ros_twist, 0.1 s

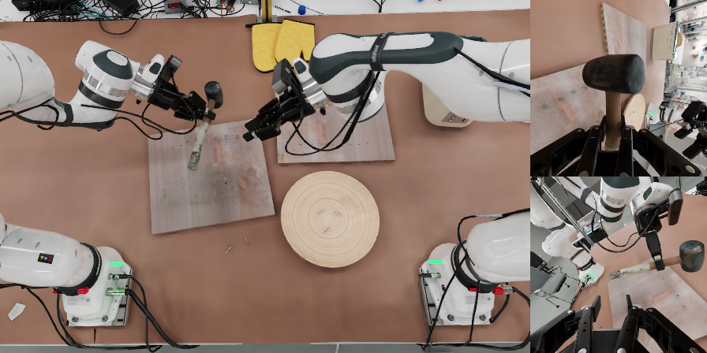R 309 57 288, -22 83 -51, 88 -6 -47, 46. L 413 182 189, -18 -79 -59, -9 -58 81, 26. Camera -97 -4 1034, 36 3 -93, -1 -100 -3

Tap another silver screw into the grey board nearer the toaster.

right_twist: {linear: {x: -0.210, y: 0.058, z: -0.128}, angular: {x: 0.20, y: -0.43, z: 0.66}}
right_gripper: {position: 0.046}
left_twist: {linear: {x: 0.002, y: -0.001, z: 0.003}, angular: {x: 0.01, y: 0.01, z: 0.03}}
left_gripper: {position: 0.000}
